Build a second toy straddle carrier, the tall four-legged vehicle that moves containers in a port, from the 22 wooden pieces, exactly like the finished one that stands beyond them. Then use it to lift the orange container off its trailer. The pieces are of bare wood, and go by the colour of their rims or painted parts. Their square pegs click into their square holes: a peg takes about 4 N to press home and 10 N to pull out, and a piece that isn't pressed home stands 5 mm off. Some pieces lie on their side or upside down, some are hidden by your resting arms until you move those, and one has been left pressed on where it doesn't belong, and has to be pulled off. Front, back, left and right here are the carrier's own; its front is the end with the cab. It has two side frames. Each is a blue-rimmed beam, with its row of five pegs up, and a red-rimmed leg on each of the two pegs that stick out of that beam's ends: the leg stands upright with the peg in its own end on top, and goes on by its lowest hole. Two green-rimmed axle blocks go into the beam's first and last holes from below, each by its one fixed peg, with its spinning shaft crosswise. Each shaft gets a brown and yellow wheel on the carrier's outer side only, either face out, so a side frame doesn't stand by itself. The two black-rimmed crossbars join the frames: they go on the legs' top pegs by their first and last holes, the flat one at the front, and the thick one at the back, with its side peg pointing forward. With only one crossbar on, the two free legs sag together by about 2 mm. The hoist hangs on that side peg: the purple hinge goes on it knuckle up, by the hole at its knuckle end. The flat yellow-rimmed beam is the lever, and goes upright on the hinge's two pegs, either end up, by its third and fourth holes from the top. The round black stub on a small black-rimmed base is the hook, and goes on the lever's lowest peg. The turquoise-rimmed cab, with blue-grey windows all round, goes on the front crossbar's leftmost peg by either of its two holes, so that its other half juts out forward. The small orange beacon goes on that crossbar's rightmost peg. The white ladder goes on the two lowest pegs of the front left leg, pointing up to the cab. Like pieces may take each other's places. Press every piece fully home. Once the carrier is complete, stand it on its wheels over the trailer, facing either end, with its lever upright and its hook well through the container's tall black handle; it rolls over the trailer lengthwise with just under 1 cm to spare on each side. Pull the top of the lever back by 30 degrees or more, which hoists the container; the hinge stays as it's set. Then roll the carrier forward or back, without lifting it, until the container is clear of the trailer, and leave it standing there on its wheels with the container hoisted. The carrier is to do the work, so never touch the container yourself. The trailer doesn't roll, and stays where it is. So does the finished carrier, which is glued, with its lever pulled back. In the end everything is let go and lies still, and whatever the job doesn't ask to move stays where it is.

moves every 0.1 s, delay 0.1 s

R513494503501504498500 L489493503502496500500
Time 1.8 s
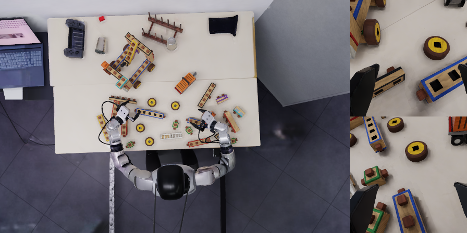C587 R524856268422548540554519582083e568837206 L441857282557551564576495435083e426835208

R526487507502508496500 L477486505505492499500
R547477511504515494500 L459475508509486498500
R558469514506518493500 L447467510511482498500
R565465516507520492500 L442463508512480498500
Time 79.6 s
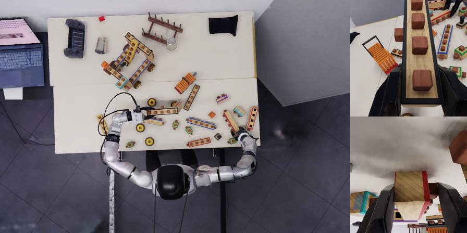C587 R583872251474586544414500449043e577797204 L474825272596523515513510401032e424803220

R488467496498498504490 L520497487467505474490
R466463492495493511490 L521497487467505474490
R448464488493489518490 L520497487467505474490e501523502
R435466485492486522490 L520497486467505474490e501526500
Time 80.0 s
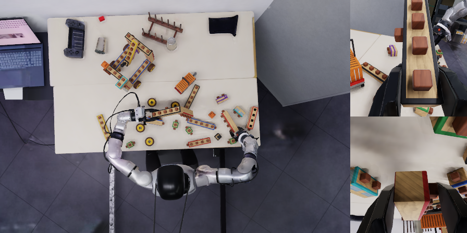C587 R572859248459584536420487441043e576790201 L481827268600496508507466406032e426810221

R431468485492486524490 L521495485467506474490
R428470485491485525490 L520490488472506476490
R428472485491485525490 L518492488475506478490
R428475484491485525490 L513491490482505484490
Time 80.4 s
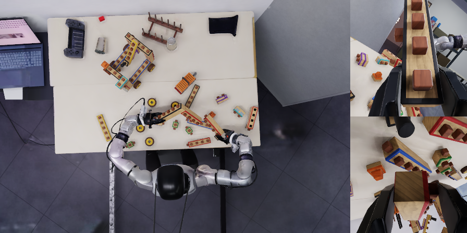C587 R551850244435573521437463432043e575788200 L487828265596474511492437423032e426818220

R426477484491484526490 L510490491488505488490
R424483483491484527490 L506490494496504493490
R425486483491484527490 L504493494499503496490
R438490488493487521490 L503495495501503499490
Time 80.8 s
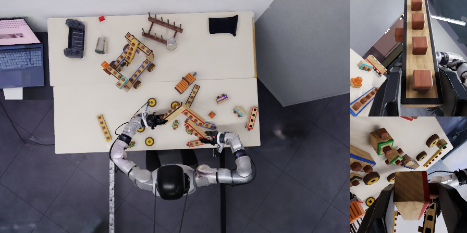C587 R525844239413550500466440428043e576793204 L489826264593466513484430430032e427824219

R450491493495490516490 L503497494e501510496
R470492500497495508490 L502497494501503499490e502512496
R482492502498498504490 L501497495
R492493502 L501496497
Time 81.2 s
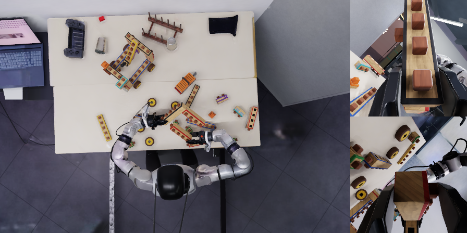C587 R513843238408538490480433429043e576800210 L489825264593465512483430430032e427826218

R495495500 L501499497
R497496500 L501500497
R497496499
R497496499
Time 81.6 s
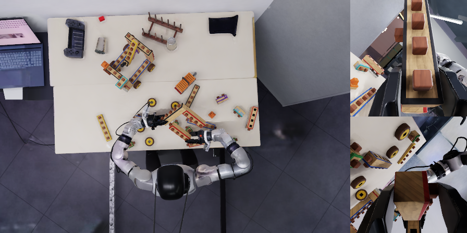C587 R512842238408538490480432429043e576800211 L490825263593465510482431430032e427826218

R497495499
R498496500
R498498499
R499499499
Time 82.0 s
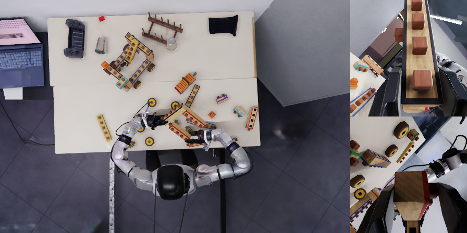C587 R512842238408537490480433429043e576800211 L490825263593465510482431430032e428827218

hold
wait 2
R497498501
R495497503
R496498503
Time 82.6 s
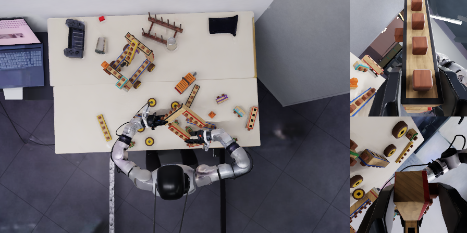C587 R511841238408536489482432429043e576800211 L490825263593465510482431430032e428827218

R499500502
R501501502
R501501502
R501501502
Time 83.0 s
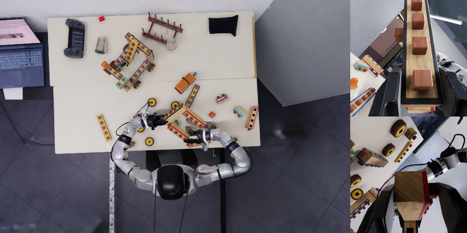C587 R510841238408537489482432429043e576800212 L490825263593465510482431430032e428827218

hold
R501501502
R502500502499500500490
R502500502
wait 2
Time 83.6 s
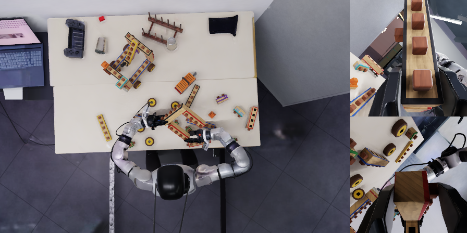C587 R511841239408537489481432430043e576801212 L490825263593465510482431430032e428827218

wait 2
R500499499
R500498500
hold
R499498502
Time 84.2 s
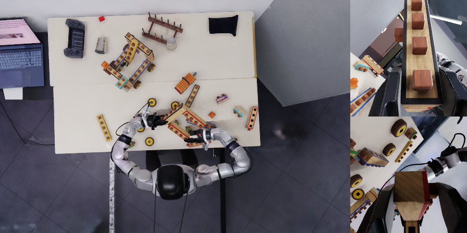C587 R511840239408537488482432429043e576801212 L490825263593465510482431430032e428827218

R499499502
R498499502
R498499502
R498499502
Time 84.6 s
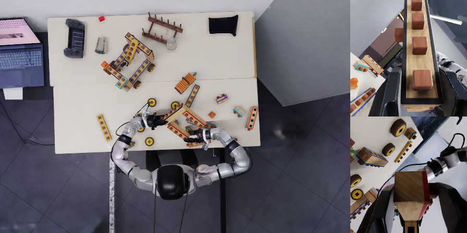C587 R510840239408537488482432429043e576801213 L490825263593465510482431430032e428827218

R498499502
R498498502
R497497503
R496497504
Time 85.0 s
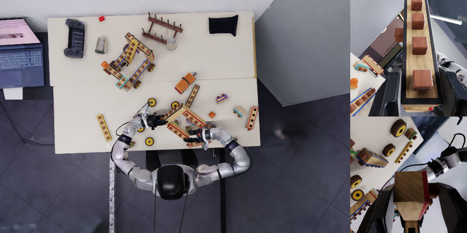C587 R510840239408537488481431430043e576801213 L490825263593465510482431430032e428827218

R496497504
R497497503
R498496503
R498496503
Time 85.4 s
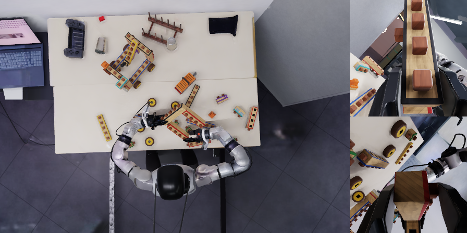C587 R510840239408538487481430431043e575801214 L489825263593465511482431430032e427827218

R498496504
R498496503
R498497503
R498497502
R499497502
R499497502
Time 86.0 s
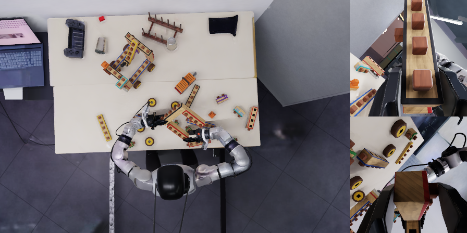C587 R509840240408538488481431431043e575801213 L489825263593465511482431429032e427827218

R499498502 L501501499
R499498501 L501501499
R499498501
R499498501 L501501499
R499498502 L501501499
R499498501 L501501499
R499498501 L501501499
R499498501 L501501498
R499498501 L502501498
L502502498
L502502498
L502502498
R502500498 L502502498
R505502496 L502502498
R507503495 L502502498
R508505494 L502502498
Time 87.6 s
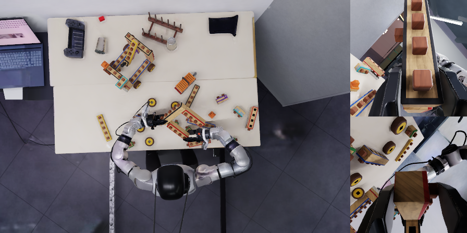C587 R510839241407535490482432429043e576801213 L490825263593464510481431430032e428827218

R507508492498499498490
R506508492497499497490 L498501502
R504507493497499497490 L498501502
R504507494497499497490 L498501502
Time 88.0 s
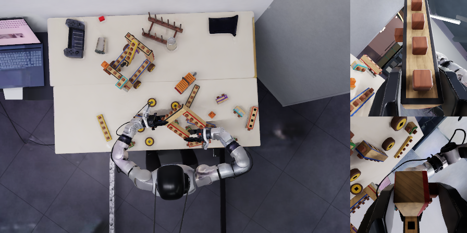C587 R510839241407535491482433428043e576800212 L490825262593464509480431430032e428827218

R503507494497499497490 L498501502
R503506494497499497490 L498500502
R503506494496499497490 L499500502
R503506494496499497490
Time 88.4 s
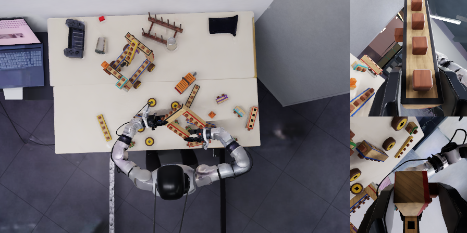C587 R510839241407535491482433428043e576800212 L490825262593464510481431430032e428827218

R503507494496499498490
R503506494497499498490
R503506494497499498490
R502505495497499498490
